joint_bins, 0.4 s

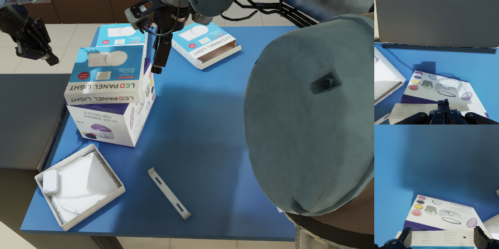R joints 108 -63 77 -108 -71 -74, 596 113 209, -2 34 -94, -100 -6 0, 88. L joints 92 -76 92 -107 -110 89, 584 368 222, 3 -34 -94, 100 6 1, 2. Camera -5 -11 700, 63 6 -78, 5 -100 -4

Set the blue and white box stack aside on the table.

132 134 136 113 128 132 255 124 129 144 110 128 124 5
